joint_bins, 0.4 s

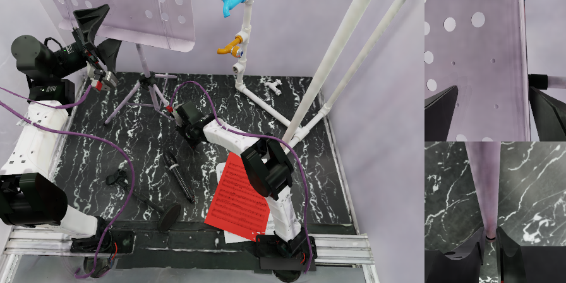R joints 42 124 94 -29 -1 -2, 376 37 36, 37 36 -86, 70 -71 1, 13. L joints 6 91 86 28 65 77, 450 212 488, 48 -86 17, 22 -7 -97, 83. Camera -89 -39 878, 49 -1 -87, 2 -100 3

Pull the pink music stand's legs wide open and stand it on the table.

128 128 128 128 128 128 0 134 108 107 123 129 130 241
